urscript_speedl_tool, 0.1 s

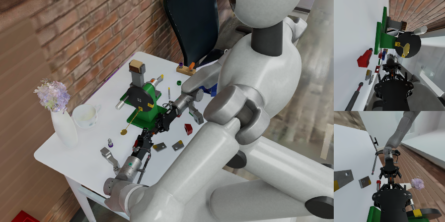R -49 894 721, -60 3 -80, -21 -97 12, 5. L -69 897 708, 37 2 93, -22 -97 11, 5. Camera 983, 0 73 68, 100 0 0

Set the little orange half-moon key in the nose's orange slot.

speedl(in_tool([0.000, 0.000, 0.000, 0.00, 0.00, 0.00]), a=5) # right
rq_move(255) # right
speedl(in_tool([-0.003, 0.000, -0.002, 0.02, -0.06, 0.00]), a=5) # left
rq_move(189) # left
